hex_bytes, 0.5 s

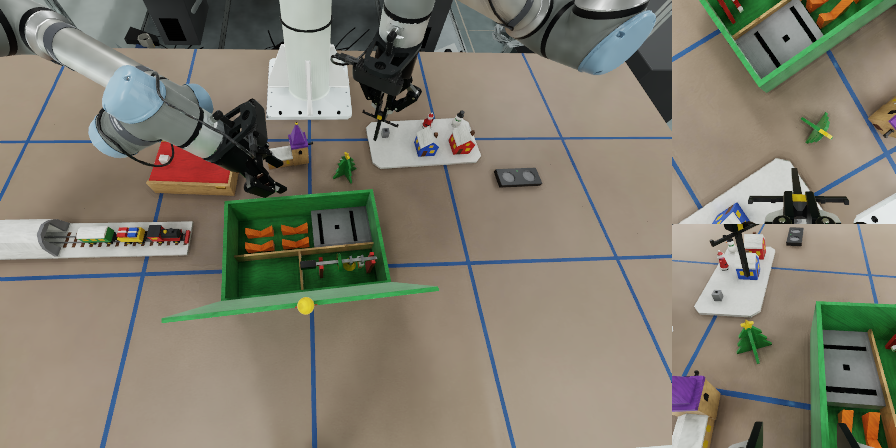R -97 560 369, 58 81 11, 19 0 -98, 66. L 125 487 494, 0 100 0, -88 0 47, 14. Camera 707, 4 91 42, 100 -5 0

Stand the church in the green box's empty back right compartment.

7CC68682D81783A7DF3EF9337E97F87FE802938FFF
